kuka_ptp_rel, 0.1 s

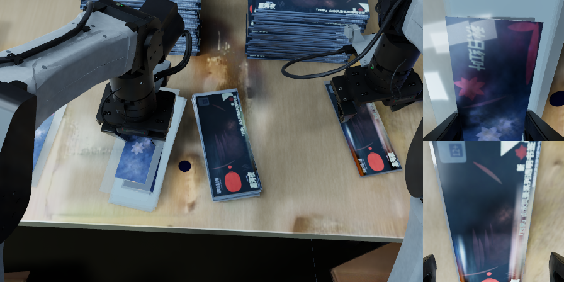R joints -6 126 100 -64 4 -20, 419 -290 47, -1 -7 -100, 24 -97 7, 88. L joints -23 116 86 -60 0 -16, 345 82 51, -2 0 -100, -12 -99 1, 48. Camera -1 -7 714, 46 -3 -89, 3 -100 5

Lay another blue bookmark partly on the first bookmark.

R: PTP_REL {A1 1.87, A2 -0.83, A3 -1.03, A4 -0.09, A5 -0.10, A6 1.87}
R: GRIP(88.6)
L: PTP_REL {A1 1.51, A2 -0.42, A3 -0.20, A4 -0.29, A5 -0.22, A6 1.54}
L: GRIP(41.2)
